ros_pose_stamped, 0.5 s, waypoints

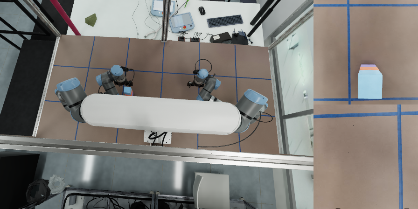R 397 -314 162, 0 0 -100, -1 -100 0, 88. L 321 315 290, 0 0 -100, -1 -100 0, 88. Camera -155 11 1621, 24 1 -97, 6 -100 0
right_pose: {position: {x: 0.3968, y: -0.3140, z: 0.1621}, orientation: {x: 1.000, y: -0.005, z: 0.000, w: 0.000}}
right_gripper: {position: 0.0875}
left_pose: {position: {x: 0.3208, y: 0.3150, z: 0.2896}, orientation: {x: -1.000, y: 0.007, z: 0.000, w: 0.001}}
left_gripper: {position: 0.0876}

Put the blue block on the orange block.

finished: true
